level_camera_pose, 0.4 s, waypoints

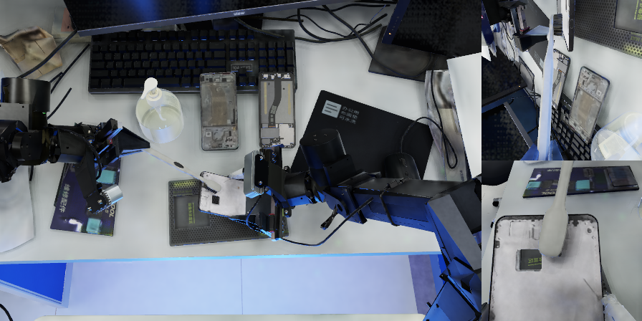R 6 803 274, -90 44 1, 3 3 100, 74. L -150 688 319, 81 54 22, -56 83 2, 7. Camera 866, 1 92 39, 100 -1 0
R501701318410544501503503600074 L462672330581554522444583502007

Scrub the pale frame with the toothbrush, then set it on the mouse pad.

R501701318410544501503503600033 L462673330581554521444583502000
